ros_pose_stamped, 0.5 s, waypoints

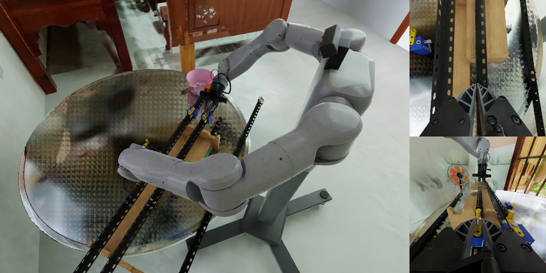R 445 -76 141, 1 95 -31, 100 0 3, 11. L 461 317 107, 0 -31 -95, -100 1 0, 2. Camera 120 640 940, 26 -56 -78, -91 -42 0
right_pose: {position: {x: 0.4454, y: -0.0758, z: 0.1409}, orientation: {x: -0.564, y: -0.580, z: -0.425, w: 0.406}}
right_gripper: {position: 0.0105}
left_pose: {position: {x: 0.4612, y: 0.3168, z: 0.1070}, orientation: {x: 0.696, y: -0.701, z: 0.111, w: 0.112}}
left_gripper: {position: 0.0020}

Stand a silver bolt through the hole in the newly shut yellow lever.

right_pose: {position: {x: 0.4454, y: -0.0741, z: 0.1342}, orientation: {x: -0.564, y: -0.581, z: -0.424, w: 0.405}}
right_gripper: {position: 0.0000}
left_pose: {position: {x: 0.4612, y: 0.3169, z: 0.1070}, orientation: {x: 0.696, y: -0.701, z: 0.111, w: 0.112}}
left_gripper: {position: 0.0000}
